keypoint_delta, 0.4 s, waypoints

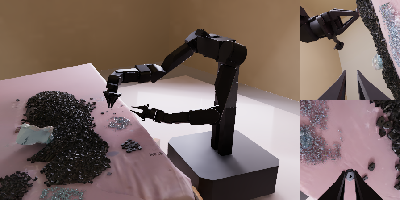R -249 720 1863, -18 97 -16, -94 -12 31, 16. L -105 702 1765, -96 -25 10, -27 87 -42, 19. Camera 791, 0 34 94, 100 0 0

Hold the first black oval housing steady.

R517480483481494490516501491 L500500500500500500500500500
